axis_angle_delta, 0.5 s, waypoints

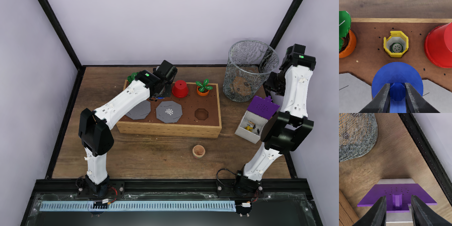R 364 -457 240, 26 -16 -95, -53 -85 0, 25. L 398 47 208, 56 -2 -83, -4 -100 0, 15. Camera -177 4 938, 53 0 -85, -1 -100 0

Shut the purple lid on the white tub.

right position: 0.1 0.1 -2.1; rotation: 0.53 0.85 0.05 7.4; gripper: 2.4
left position: 3.4 0.2 -0.1; rotation: 0.25 0.88 -0.40 0.4; gripper: 0.0
